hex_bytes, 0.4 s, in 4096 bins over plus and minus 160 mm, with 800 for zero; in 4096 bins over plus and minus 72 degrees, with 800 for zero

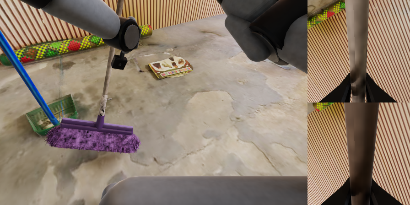R -81 20 655, -36 27 89, -89 -38 -24, 16. L -133 210 549, -51 22 83, -82 -43 -38, 19. Base. Camera 758, 0 72 70, 100 0 0

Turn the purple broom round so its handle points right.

96A5757F98D7827980FFF9068367F58CB7E597FFFF800800800
